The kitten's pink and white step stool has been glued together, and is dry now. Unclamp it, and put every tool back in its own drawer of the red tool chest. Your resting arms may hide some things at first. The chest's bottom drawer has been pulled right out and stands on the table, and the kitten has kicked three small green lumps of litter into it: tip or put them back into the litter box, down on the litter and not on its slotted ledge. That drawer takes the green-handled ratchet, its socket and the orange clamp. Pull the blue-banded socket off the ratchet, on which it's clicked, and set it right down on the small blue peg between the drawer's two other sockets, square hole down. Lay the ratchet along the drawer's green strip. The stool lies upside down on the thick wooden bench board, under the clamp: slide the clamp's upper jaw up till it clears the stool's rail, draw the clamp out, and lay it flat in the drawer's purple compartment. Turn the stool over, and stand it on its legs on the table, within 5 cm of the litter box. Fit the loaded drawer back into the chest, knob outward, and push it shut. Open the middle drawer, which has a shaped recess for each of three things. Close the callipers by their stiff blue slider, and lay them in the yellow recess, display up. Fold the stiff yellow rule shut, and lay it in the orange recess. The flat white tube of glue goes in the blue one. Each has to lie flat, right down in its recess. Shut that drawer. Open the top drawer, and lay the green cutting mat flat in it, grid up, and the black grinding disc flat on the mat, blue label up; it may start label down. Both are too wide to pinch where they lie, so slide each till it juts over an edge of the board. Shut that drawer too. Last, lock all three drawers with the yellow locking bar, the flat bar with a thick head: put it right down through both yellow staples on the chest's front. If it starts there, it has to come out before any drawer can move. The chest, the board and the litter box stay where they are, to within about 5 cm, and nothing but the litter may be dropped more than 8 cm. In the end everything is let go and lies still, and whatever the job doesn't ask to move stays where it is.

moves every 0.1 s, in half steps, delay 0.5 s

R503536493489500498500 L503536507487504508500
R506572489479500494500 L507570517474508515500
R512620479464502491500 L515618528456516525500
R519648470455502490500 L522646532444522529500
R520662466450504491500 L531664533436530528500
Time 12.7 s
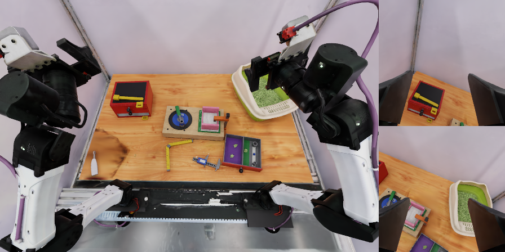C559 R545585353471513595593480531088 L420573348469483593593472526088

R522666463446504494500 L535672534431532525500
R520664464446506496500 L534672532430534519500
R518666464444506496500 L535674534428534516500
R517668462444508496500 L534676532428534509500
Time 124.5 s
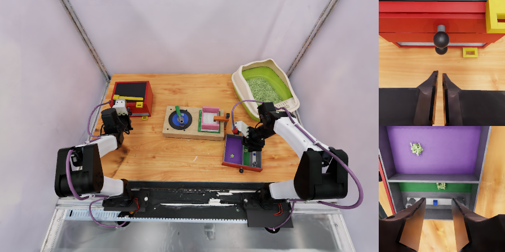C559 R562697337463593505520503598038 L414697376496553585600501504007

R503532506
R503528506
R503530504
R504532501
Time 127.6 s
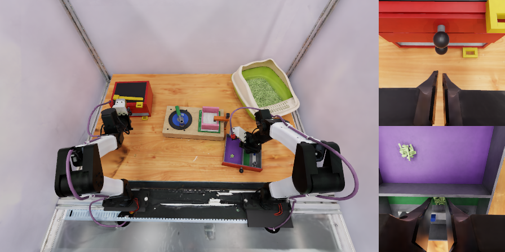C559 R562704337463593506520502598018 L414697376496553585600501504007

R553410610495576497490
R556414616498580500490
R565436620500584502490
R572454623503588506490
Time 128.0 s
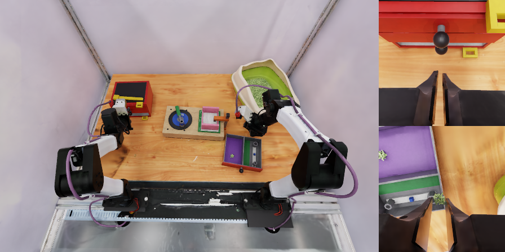C559 R568687356468593519542496591018 L414697376496553585600501504007

R580476625505590507490
R587488628510592510490
R571514631514590512490
R556536636519588513490
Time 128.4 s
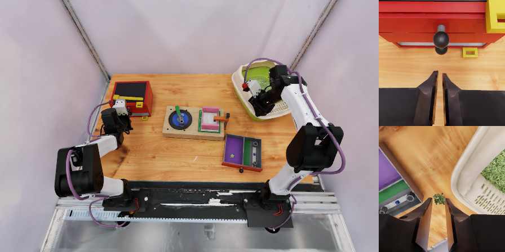C559 R575673377478593531570493571018 L414697376496553585600501504007

R543554645523584514490
R539558655529582515490
R536562636530568511490
R530564608530554507490
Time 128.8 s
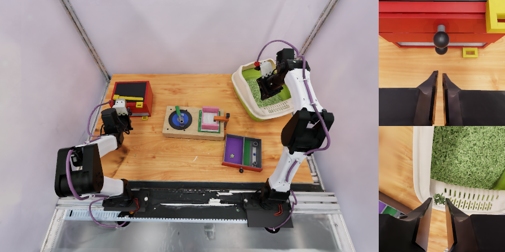C559 R586672397490591540593494537018 L414697376496553585600501504007

R521558571525536503490
R516560552522524500490
R513542538516514499490
R511516535516510497490
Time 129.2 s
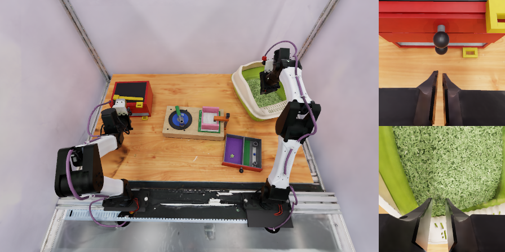C559 R591686415500589545600499502018 L414697376496553585600501504007

R511490537518508497490
R510486533516508497490
R509490525512506498490
R508490521510506498490
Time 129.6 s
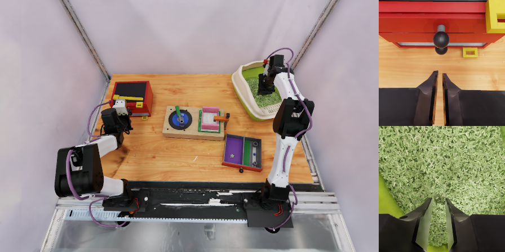C559 R593698419504588548599501490018 L414697376496553585600501504007

R507490517507504497490
R507494513506504497490
R503496507
R501498506
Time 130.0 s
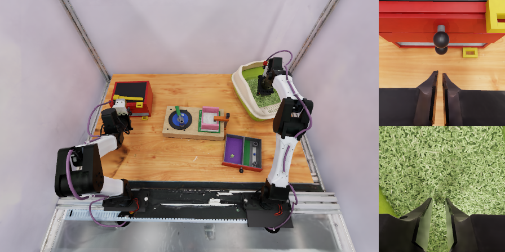C559 R593698421505586552599501488018 L414697376496553585600501504007

hold
hold
hold
R500500500498498500521
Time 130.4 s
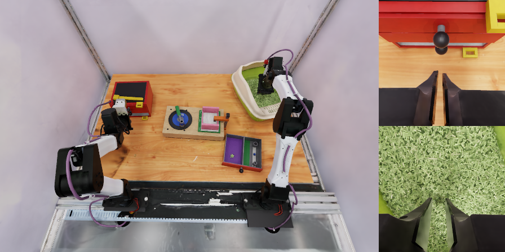C559 R594697423507584554599501486018 L414697376496553585600501504007

R500498500500498500521
R500498500500498500520
R498498498
R498498498
R498498498
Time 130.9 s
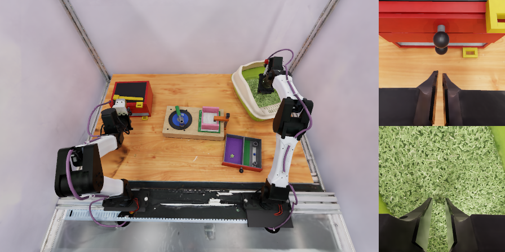C559 R594697424508584554599500486018 L414697376496553585600501504007

R500498498
R498462498
R498428498
R491398475497500505500
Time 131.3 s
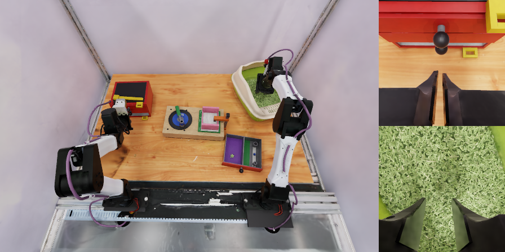C559 R594697424508584554599500486038 L414697376496553585600501504007

R486392446491502508500
R476424384478504514500
R471430343475508517500
R461420336479510518500
R458416349485512517500
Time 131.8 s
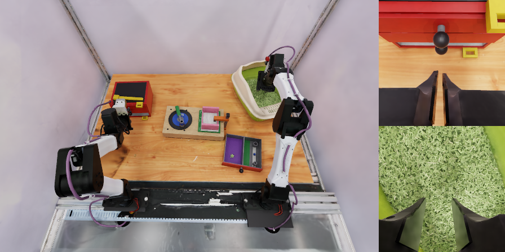C559 R594688426508581557599500486038 L414697376496553585600501504007

R444438376487514517500
R428472385481514516500
R415508392476514515500
R402524398476512513500
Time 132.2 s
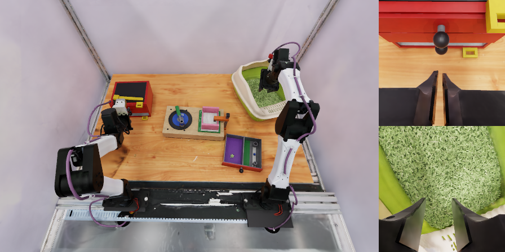C559 R591680409505588547599503484038 L414697376496553585600501504007

R406534398479512510500
R418536401483516507500
R435536400485518505500
R444536407490520502500
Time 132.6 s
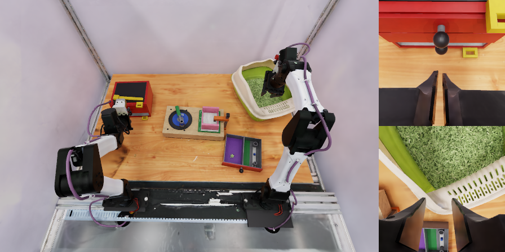C559 R584671394502590543597508478038 L414697376496553585600501504007

R445542400490520502500
R443548389490520500500
R436554378489522498500
R435560370489524496500
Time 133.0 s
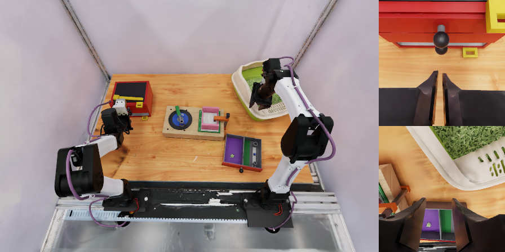C559 R570678379499595531596509475038 L414697376496553585600501504007

R434562366489526494500
R434562366490526492500
R445546382492526491500
R457532398494526491500
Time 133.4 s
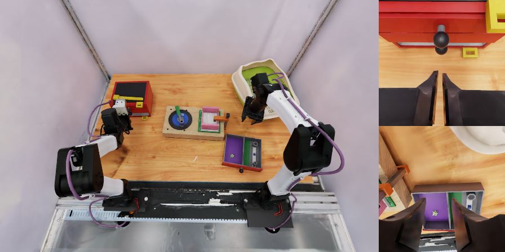C559 R560686362500597524595508469038 L414697376496553585600501504007

R482516438499524492500
R501510463499520492500
R516508477497516493500
R520510478497512493500
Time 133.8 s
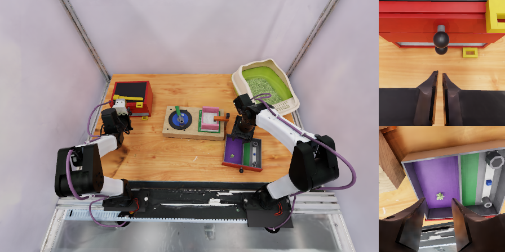C559 R548695341504599516593502464038 L414697376496553585600501504007

R520510478497508493500
R522510478494506491500
R519506480497504493500
R512502488497502494500
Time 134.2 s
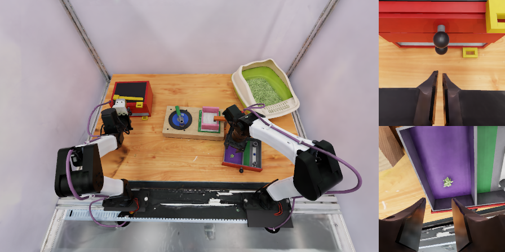C559 R543696336504598517591503458038 L414697376496553585600501504007

R508502490
R503500493
R501502496
hold
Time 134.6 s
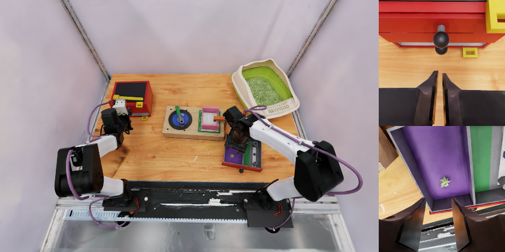C559 R545697335507598516589501455038 L414697376496553585600501504007

hold
hold
hold
R498516500
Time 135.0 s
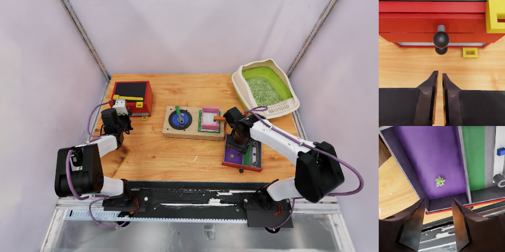C559 R546697334509598515589499454038 L414697376496553585600501504007

R498534500
R498532500
R493536507502496502500
R488534514505496503500
R488538514505496503500
R492534512
R490530514
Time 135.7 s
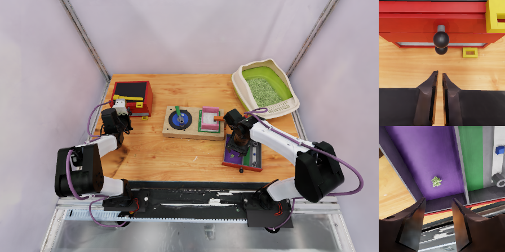C559 R547700331510599513589497454038 L414697376496553585600501504007

R490526514
R490528514
R492528512
R492528512
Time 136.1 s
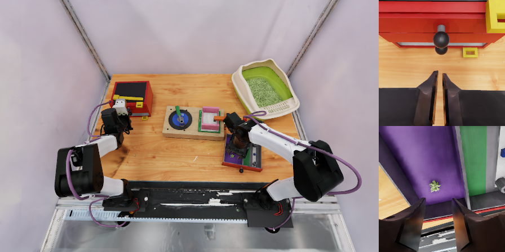C559 R547704331510599514589498455038 L414697376496553585600501504007

R494522509
R494518509
R494512509
R494510509
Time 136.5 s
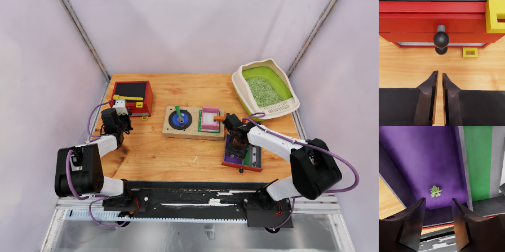C559 R547707332509599514589498455038 L414697376496553585600501504007

R494510509
R495510507
R495508507
R497504505
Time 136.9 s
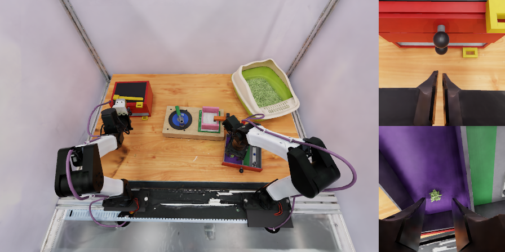C559 R547709332509598515589499455038 L414697376496553585600501504007

R496500503
hold
hold
R498500502500498500462
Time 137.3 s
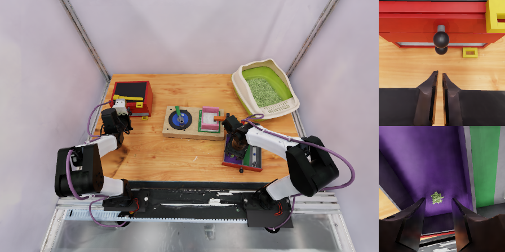C559 R546710333509598515589499455038 L414697376496553585600501504007

R498500502500498500462
R500500500498500500475
R502500498498500498483
R502500498498500498483
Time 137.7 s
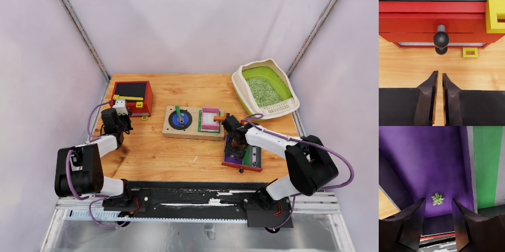C559 R546710333509598515590499456038 L414697376496553585600501504007

R502500498498500498483
R502466498
R502430500
R520400531502498502490
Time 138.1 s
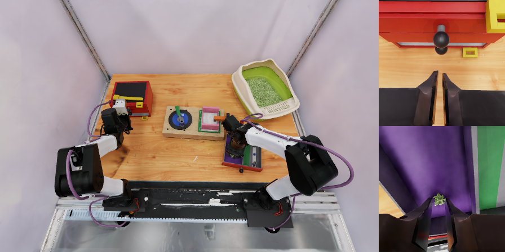C559 R546710333508598516590500456018 L414697376496553585600501504007

R538380564509494506490
R564386594512490508490
R581398607511488506490
R582412611511482504490
R576422614511478504490
R577424616513476504490
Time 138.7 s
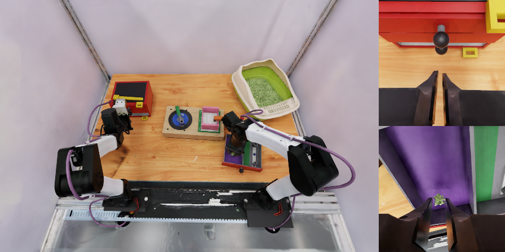C559 R546701338508598517590500457018 L414697376496553585600501504007

R575420618517476503490
R577420620518476501490
R581422619520476498490
R596440612520476496490
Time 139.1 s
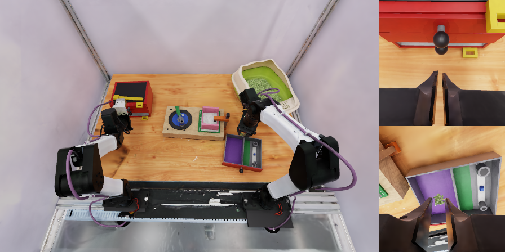C559 R559687357505597525591505459018 L414697376496553585600501504007

R609454606521478494490
R609480606521480492490
R601496615522480490490
R572512637526480487490
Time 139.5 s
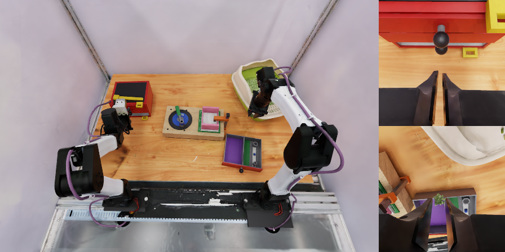C559 R571676378503594533594508467018 L414697376496553585600501504007

R552520659532480484490
R533534644532484486490
R529546621530488488490
R520550576525492491490
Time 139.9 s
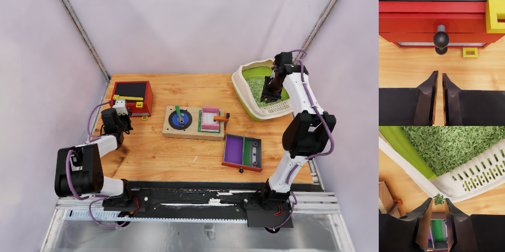C559 R588674393505592540596506474018 L414697376496553585600501504007

R516548552523496494490
R511528535518498497490
R509504529518500499490
R512476532518500499490
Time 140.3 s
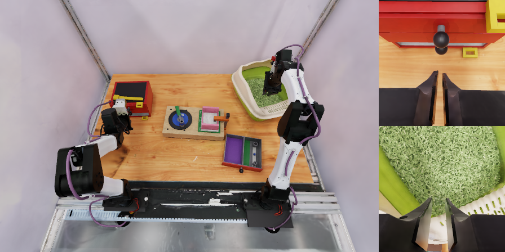C559 R594686412507589545598502482018 L414697376496553585600501504007

R509472527518500499490
R508476519514500499490
R507476517512500500490
R507478513510500500490
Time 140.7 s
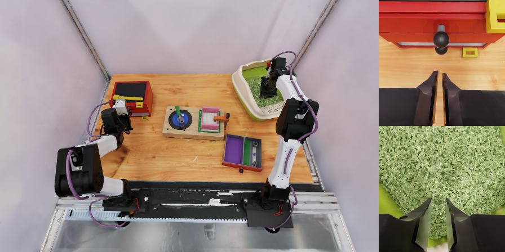C559 R595696414507588548599500485018 L414697376496553585600501504007

R502478510508500500490
R501480506506500501490
R502482502
R502486500
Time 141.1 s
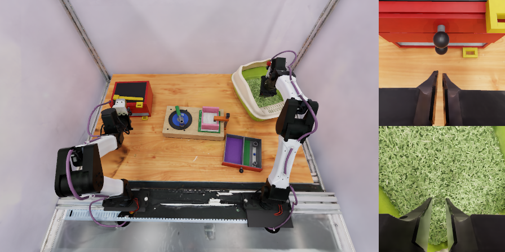C559 R595695417508586551599500485018 L414697376496553585600501504007

R502486498
R502486498
R502490498
R502494500
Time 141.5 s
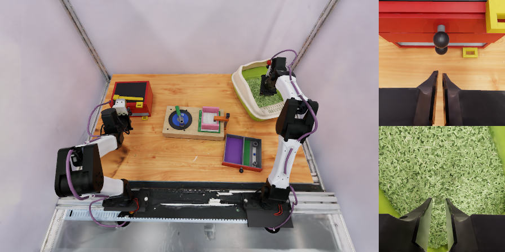C559 R595694418508584553599500485018 L414697376496553585600501504007

hold
R500504498
R500504498
R498504498
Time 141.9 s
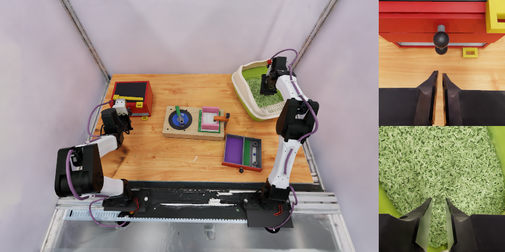C559 R595692418508584554599500485018 L414697376496553585600501504007

R500504498
R498504498
R498504498
R500504498
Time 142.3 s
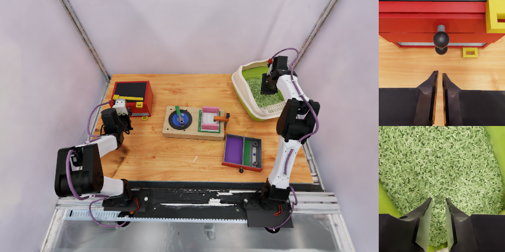C559 R596692418508584554599501485018 L414697376496553585600501504007

R500504500
R500504500
R500504498498500500521 L533496502488504490500
R500504500498500500521 L567490508476506480500
R500470498498500500520 L577486510471506477509
R500436498 L575484510473504477509
R485396497500496500500 L562502496467498478511
R473376495504492499500 L559514489461496479505
R447398475500486502500 L568508493459498479505
R427424459496480503500 L573498497459498479500
R408438452498474502500 L568498495462496481506
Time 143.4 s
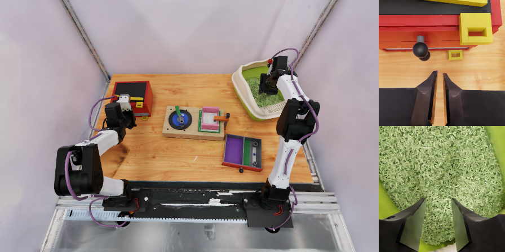C559 R595690417508584553599501485038 L423693380504558581600494499016

R401434460504472501500 L563502490462494483505
R408442462506472501500 L558504485463494487509
R418456466506474501500 L554504486463494489506
R416476465506472501500 L559498491463494489506
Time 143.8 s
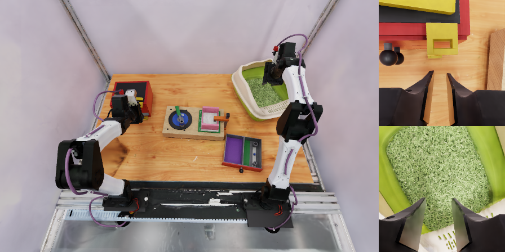C559 R593673417506582557599501487038 L433692381511569571599485499021

R408488462506470501500 L564496492461494489500
R387496462513466502500 L568496491460492491505
R374494467519462505500 L571496487456492492500
R357504464523456506500 L566498484456492494506
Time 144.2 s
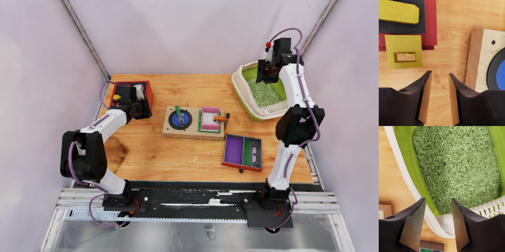C559 R580663412498580560600503499038 L443691381516578561598478502031

R347512465528454507500 L561498480457492496500
R341520467530452509500 L584494480445490500500
R337522465530450509500 L611488483433488502500
R338518469530450511500 L619486484432486505500
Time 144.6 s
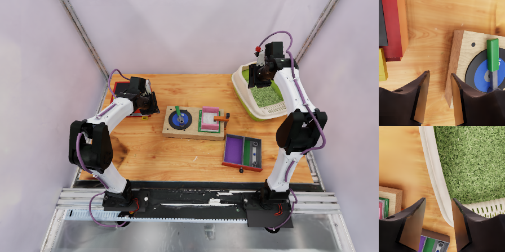C559 R566665402489581557599504513038 L453689384520585549596474506036

R338516469533452512500 L605494464430486509500
R335514466531452515500 L550504440441486511500
R334514462532452516500 L510506433453488511500
R332500460530450517500 L482508428463490509500
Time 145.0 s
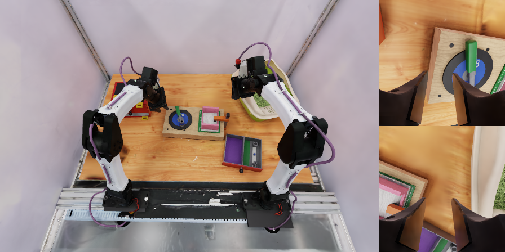C559 R544671392473577558593506536038 L466685389521592534596474512039

R331488458530450519500 L486498448474492505500
R329478455528450519500 L492496469486494503500
R328484451526450518500 L496494476490496500500
R349498455521456514500 L497494484492498500500
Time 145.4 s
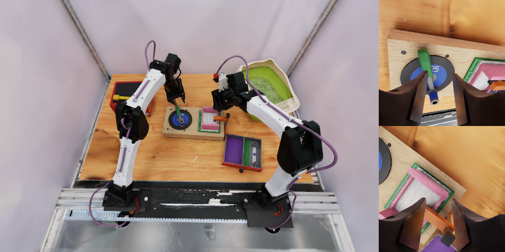C559 R521678383456571555582506557038 L482684391518597516596479520039

R371510463516462511500 L498494488
R415508483512474508500 L499494494
R449498499510486508500
R467490508509492506500
